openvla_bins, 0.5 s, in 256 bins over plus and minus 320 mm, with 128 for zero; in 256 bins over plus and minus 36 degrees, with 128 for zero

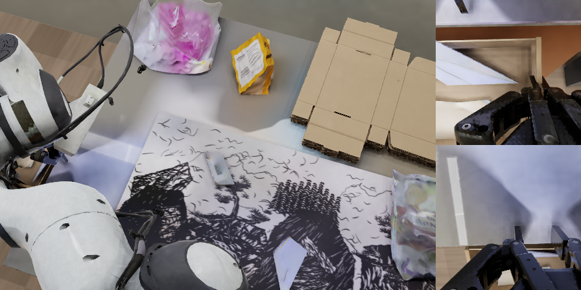R -316 10 1046, 4 45 89, -33 85 -42, 38. L -420 88 1062, 52 53 67, -32 85 -42, 5. Camera 960, 0 -44 -90

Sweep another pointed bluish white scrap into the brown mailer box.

128 128 129 127 127 129 110 128 128 128 128 128 128 0
